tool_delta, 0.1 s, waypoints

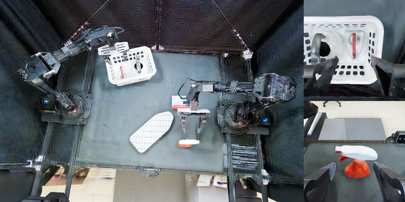R 194 893 138, -3 53 -85, -100 1 4, 61. L -185 869 509, 4 100 -5, -97 3 -23, 61. Camera 1051, 0 95 31, 100 0 0

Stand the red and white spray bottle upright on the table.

R501504495499499499501 L500500500500501500501
